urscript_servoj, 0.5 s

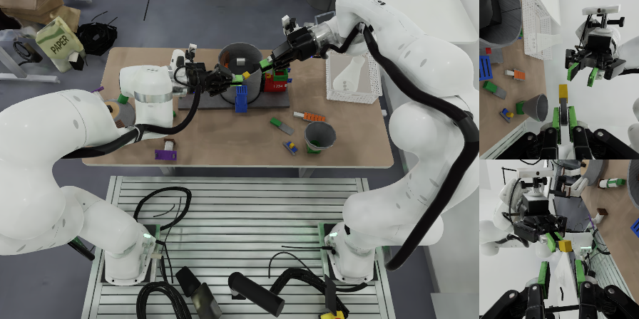R joints -12 8 23 -111 70 89 -42, 470 -68 298, -35 91 -24, 31 -13 -94, 29. L joints -27 -20 -3 -143 -104 135 40, 425 16 282, 26 -93 -25, -3 -27 96, 9. Camera -192 25 1009, 43 -2 -91, 0 -100 2
servoj([-0.2014, 0.1357, 0.4056, -1.9409, 1.2161, 1.5475, -0.7322]) # right
rq_move(163) # right
servoj([-0.4779, -0.3560, -0.0590, -2.4923, -1.8200, 2.3561, 0.6998]) # left
rq_move(228) # left

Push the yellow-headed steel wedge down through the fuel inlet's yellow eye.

servoj([-0.1965, 0.1311, 0.4098, -1.9489, 1.2245, 1.5604, -0.7495]) # right
rq_move(164) # right
servoj([-0.4420, -0.1294, 0.0974, -2.5012, -1.9677, 1.7964, 1.2047]) # left
rq_move(255) # left
